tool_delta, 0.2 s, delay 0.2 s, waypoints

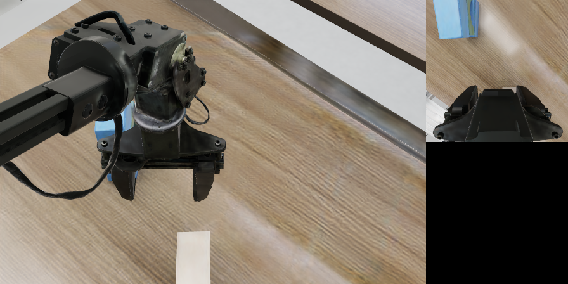R -43 491 346, -1 100 1, 100 1 0, 51. Camera 596, 0 78 62, 100 0 0

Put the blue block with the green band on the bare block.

R533480492501498499501
